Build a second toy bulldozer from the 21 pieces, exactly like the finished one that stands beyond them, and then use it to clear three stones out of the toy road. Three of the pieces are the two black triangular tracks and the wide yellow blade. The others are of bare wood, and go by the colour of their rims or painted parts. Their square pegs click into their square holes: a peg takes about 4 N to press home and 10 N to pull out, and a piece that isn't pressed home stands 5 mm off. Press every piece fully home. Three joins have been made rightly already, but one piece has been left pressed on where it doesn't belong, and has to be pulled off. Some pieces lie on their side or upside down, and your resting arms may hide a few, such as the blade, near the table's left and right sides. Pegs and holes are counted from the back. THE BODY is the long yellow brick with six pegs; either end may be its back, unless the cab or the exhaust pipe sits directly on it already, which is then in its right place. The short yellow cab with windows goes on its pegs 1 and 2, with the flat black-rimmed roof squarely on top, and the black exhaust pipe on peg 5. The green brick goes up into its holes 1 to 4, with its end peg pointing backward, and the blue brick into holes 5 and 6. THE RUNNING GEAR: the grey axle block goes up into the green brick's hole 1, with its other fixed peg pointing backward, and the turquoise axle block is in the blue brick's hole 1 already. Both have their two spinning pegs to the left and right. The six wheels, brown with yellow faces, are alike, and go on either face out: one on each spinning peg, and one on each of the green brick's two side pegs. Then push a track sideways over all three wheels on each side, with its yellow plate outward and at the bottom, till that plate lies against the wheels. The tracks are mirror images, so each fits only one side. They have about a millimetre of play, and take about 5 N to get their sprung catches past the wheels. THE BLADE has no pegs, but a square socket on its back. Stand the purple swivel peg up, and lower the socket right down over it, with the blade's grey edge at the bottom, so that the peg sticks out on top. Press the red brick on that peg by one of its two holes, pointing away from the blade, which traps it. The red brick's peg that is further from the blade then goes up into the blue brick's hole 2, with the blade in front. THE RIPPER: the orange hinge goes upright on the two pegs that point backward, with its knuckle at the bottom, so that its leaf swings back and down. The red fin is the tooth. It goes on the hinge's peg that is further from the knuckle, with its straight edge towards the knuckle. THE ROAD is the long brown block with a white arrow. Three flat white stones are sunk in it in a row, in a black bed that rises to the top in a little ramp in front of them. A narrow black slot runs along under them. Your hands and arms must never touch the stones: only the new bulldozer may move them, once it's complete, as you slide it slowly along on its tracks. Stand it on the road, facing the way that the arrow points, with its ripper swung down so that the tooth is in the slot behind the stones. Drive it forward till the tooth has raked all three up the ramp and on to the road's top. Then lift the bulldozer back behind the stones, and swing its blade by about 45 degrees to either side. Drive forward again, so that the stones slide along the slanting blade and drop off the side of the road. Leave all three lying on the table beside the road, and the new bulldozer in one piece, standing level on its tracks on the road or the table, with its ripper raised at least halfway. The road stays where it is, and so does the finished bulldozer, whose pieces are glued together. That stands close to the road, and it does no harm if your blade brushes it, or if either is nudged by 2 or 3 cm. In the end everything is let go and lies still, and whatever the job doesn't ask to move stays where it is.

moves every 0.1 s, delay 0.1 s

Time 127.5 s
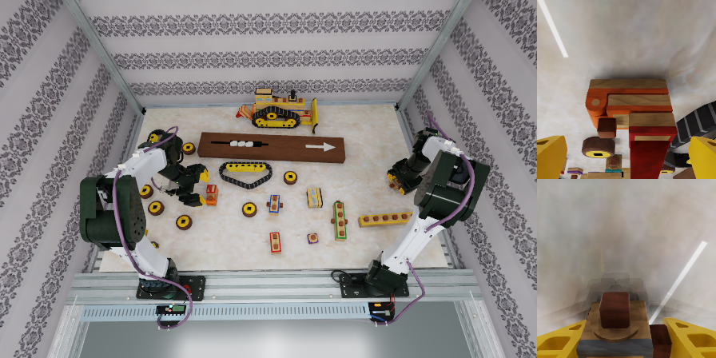C560 R614708363499600499544499410042 L443697350544590500501499600077

R500492501
R500485500
R499471501500498500490
R497461499500497500490
R491465500501489500490
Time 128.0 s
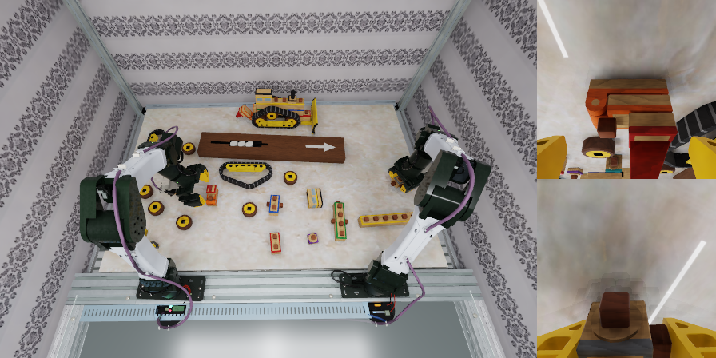C560 R615702364499600498544499410042 L443697350544590500501499600077

R485474500500483500490
R480488500499476500490
R477497502498473500490
R478499503499472500490
